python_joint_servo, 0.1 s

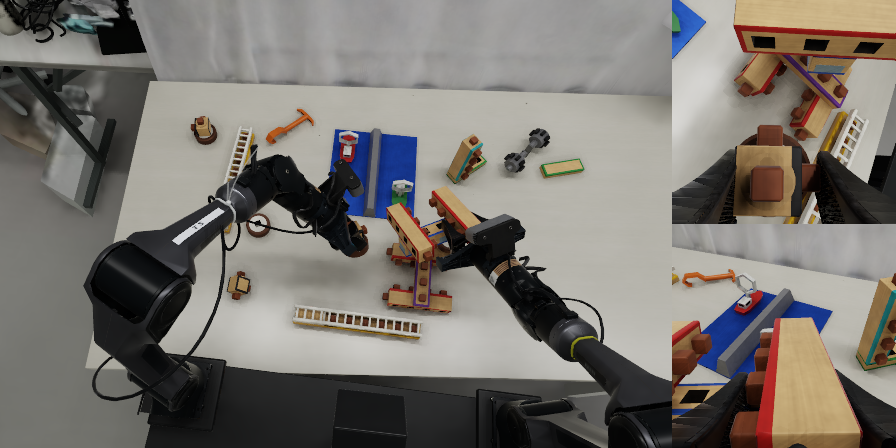R joints 14 79 -21 -29 -30 19, 324 -165 176, 79 44 -43, 48 -87 -1, 43. L joints -26 101 -67 -45 55 52, 281 23 165, -4 -61 -79, -80 -46 39, 42. Camera -38 35 950, 39 3 -92, 11 -99 2
right.servo_j([0.248, 1.387, -0.367, -0.499, -0.527, 0.337])
right.gripper.move(0.043)
left.servo_j([-0.455, 1.770, -1.174, -0.783, 0.951, 0.916])
left.gripper.move(0.042)

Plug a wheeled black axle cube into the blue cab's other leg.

right.servo_j([0.281, 1.374, -0.364, -0.497, -0.513, 0.355])
right.gripper.move(0.000)
left.servo_j([-0.473, 1.799, -1.200, -0.788, 0.940, 0.888])
left.gripper.move(0.000)
